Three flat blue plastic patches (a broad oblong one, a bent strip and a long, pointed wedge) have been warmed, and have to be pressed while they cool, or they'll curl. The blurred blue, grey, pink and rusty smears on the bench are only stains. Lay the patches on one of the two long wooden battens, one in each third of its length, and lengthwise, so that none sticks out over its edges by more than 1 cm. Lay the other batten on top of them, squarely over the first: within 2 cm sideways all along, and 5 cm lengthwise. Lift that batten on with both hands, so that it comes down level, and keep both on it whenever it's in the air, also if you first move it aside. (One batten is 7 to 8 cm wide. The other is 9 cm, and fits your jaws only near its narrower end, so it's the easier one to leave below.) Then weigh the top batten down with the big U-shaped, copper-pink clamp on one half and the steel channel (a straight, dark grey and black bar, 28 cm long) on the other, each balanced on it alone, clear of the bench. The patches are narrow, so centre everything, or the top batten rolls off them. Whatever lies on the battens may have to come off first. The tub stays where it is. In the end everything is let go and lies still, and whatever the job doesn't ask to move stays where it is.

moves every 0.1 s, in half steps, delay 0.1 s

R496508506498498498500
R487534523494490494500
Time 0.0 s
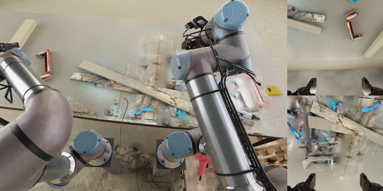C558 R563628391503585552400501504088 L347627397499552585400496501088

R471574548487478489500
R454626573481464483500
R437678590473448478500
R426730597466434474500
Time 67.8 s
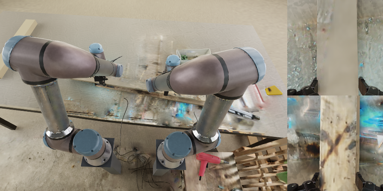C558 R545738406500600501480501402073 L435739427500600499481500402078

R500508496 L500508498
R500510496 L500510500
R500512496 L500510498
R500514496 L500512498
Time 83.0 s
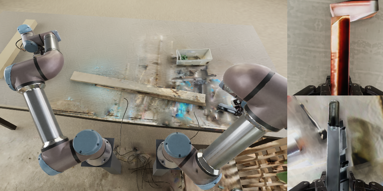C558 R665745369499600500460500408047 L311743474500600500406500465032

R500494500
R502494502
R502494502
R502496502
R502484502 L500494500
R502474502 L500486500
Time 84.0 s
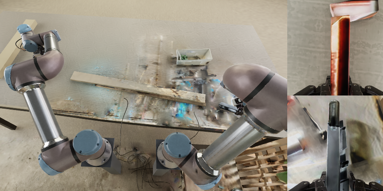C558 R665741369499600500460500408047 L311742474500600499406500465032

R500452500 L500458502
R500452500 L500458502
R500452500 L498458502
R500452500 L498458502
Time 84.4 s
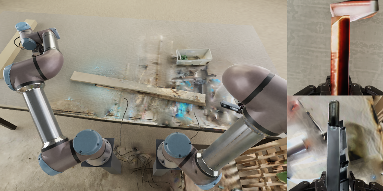C558 R665735369499600500460500408047 L311738474500600499406500465032

R500464500 L498466502
R500476500 L498474502
R502488500 L498482500
R502494502 L498486500
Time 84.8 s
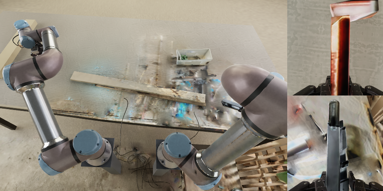C558 R665730369499600500460500408047 L311735474500600499406500465032

L500490500
L500492500
hold
hold
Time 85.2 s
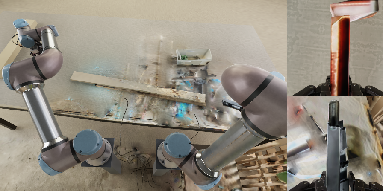C558 R665730369499600500460500408047 L311733475500600500406500465032

L500504500
L500504500
L500504500
R498504498 L500504500
L500504500
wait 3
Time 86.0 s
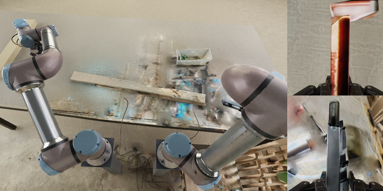C558 R665730369500600500460500408047 L311733474500600500406500465032

hold
hold
hold
hold
hold
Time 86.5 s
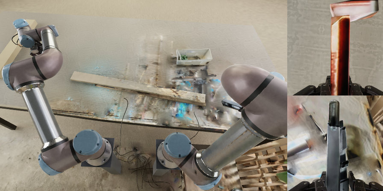C558 R665730369499600500460500408047 L311733474500600500406500465032

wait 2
L506498504500504500490
L529494508500512500490
L561490518500526500490
L606480528502542500490
L648466535502560500490
L690464534502576500490
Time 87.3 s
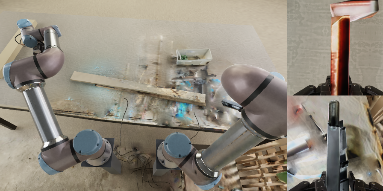C558 R665730369499600500460500408047 L317734476500600499403500474032

L730462528502592500490
L763460514502604500490
L711466505502584500490
L728468488502592500490
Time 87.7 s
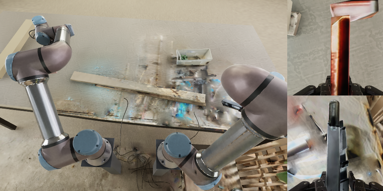C558 R665730369499600500460500408047 L343730479500600499400500509032

L742470467502600500490
L771472441502614500490
L717476447502592500490
L726480422502600500490
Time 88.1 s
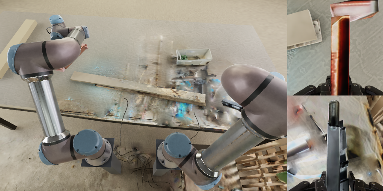C558 R665730369499600500460500408047 L372727476500600499412501548032

L726484398502604500490
L738488369502616500490
L688490390502592500490
L681494373502596500490
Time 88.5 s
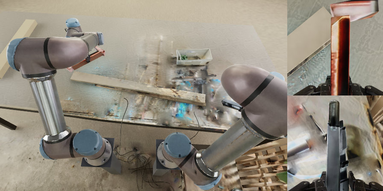C558 R665730369499600500460500408047 L399726465500600499441501580032

L670498359502596500490
L665504344502600500490
L654508334500600500490
L634510337500594500490
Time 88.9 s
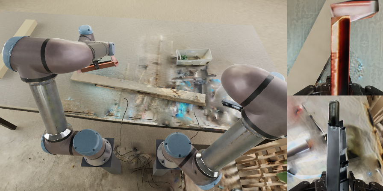C558 R665730369499600500460500408047 L421726449500600500477501597032

L609512351500584500490
L582510375502568500490
L556508408502550500490
L534504442502532500490
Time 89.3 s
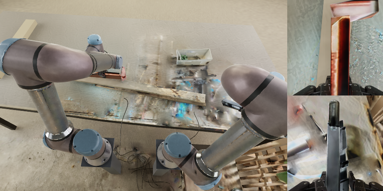C558 R665730369499600500460500408047 L435728431500600499512501599032

L520500467502520500490
L509498483502510500490
L506496494
L502496498
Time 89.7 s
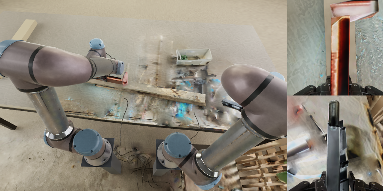C558 R665730369499600500460500408047 L438728425500600500523500597032

L502496500
hold
hold
hold
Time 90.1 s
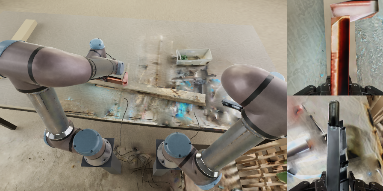C558 R665730369499600500460500408047 L438728425500600500523500597032

hold
R493500508
R472500532500498500490
R436498564500496500490
R392498601500494500490
R344496634500492500490
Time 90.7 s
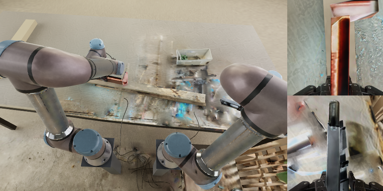C558 R661730372499600500461500408047 L438728425500600500524500597032

R295496657500490500490
R327496625500492500490
R294496629500490500490
R261496625500490500490
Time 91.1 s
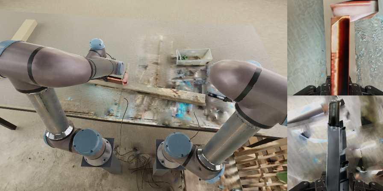C558 R641730389499600500464500407047 L438728425500600500524500597032

R304498596500492500490
R267498595500490500490
R239498582500488500490
R287500561500490500490
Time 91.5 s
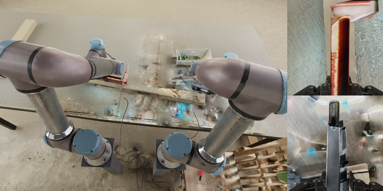C558 R615729403500600500468500405047 L438728425500600500523500597032

R259500549500490500490
R245502530500490500490
R297500519500492500490
R282502503500490500490
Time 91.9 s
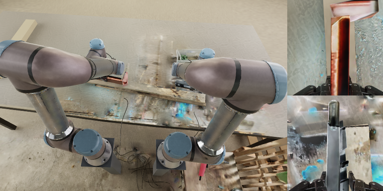C558 R586729410500600500472500404047 L438728425500600500523500597032

R283502489500490500490
R280504477500490500490
R294504467500490500490
R327504465500492500490
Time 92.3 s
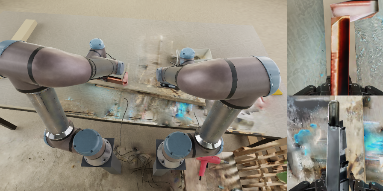C558 R560730410500600500476500403047 L438728425500600500523500597032

R372502468500494500490
R418502477
R453500485
R477500491
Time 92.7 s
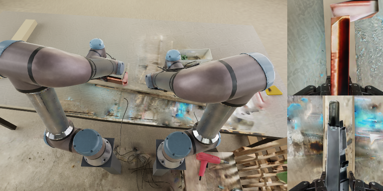C558 R543730406500600500479500402047 L438728425500600500523500597032

R490500495
R496500498
hold
hold
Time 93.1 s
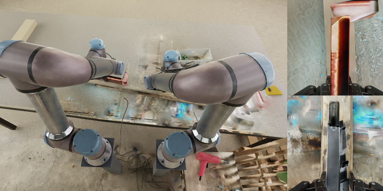C558 R541730405500600500479500402047 L438728425500600500523500597032

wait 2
R500504500 L500504500
R500508500 L500508500
R502512500 L500510500
R502514498 L500514500
R502514498 L500514500
R502514498 L500514500
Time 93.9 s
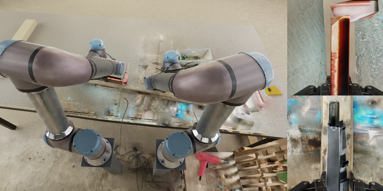C558 R541731405500600500479500402047 L438729425500600500523500597032

R502512498 L500512500
R502512500 L500512500
R502512500 L500510500
R502512500 L500510500
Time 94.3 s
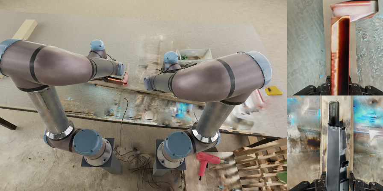C558 R541732405500600500479500402047 L438730425500600500523500597032

R502510500 L500510500
R502510498 L500510500
R502510498 L500510500
R502510498 L502510500
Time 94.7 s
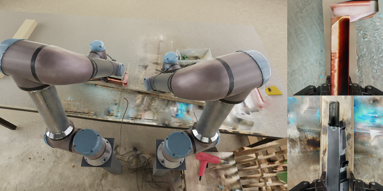C558 R541733405500600500479500402047 L438731425500600500523500597032

R502510500 L502510500
R502510500 L502510500
R502510500 L502510500
R502508500 L500508500
